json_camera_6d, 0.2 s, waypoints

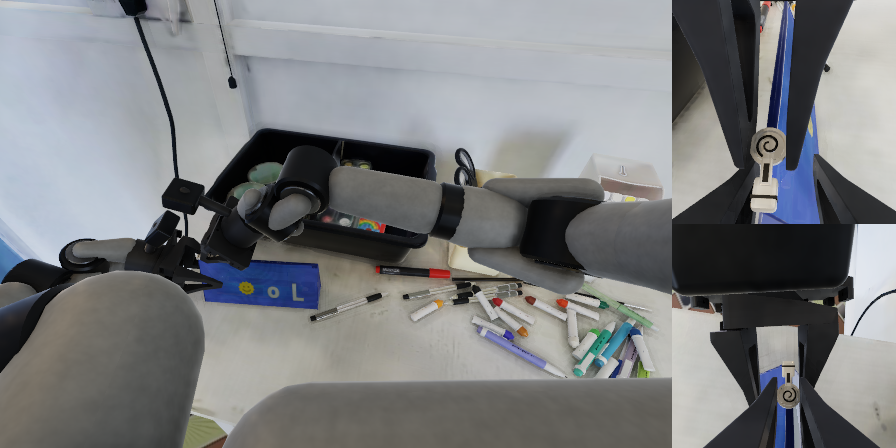R -204 49 534, -70 44 56, 9 -72 68, 13. L -200 87 565, 93 27 25, -3 73 -69, 33. Base. Camera 512, -1 -69 -72
{"right": {"position": [-0.204, 0.049, 0.534], "rotation": [-0.708, -0.529, -0.467, 0.088, -0.723, 0.685], "gripper": 0.013}, "left": {"position": [-0.200, 0.087, 0.565], "rotation": [0.363, -0.633, -0.684, -0.026, 0.727, -0.686], "gripper": 0.033}, "base": [0.000, 0.000, 0.000]}

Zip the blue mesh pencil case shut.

{"right": {"position": [-0.204, 0.050, 0.535], "rotation": [-0.720, -0.521, -0.458, 0.089, -0.724, 0.684], "gripper": 0.035}, "left": {"position": [-0.198, 0.092, 0.565], "rotation": [0.362, -0.641, -0.677, -0.029, 0.719, -0.695], "gripper": 0.070}, "base": [0.000, 0.000, 0.001]}
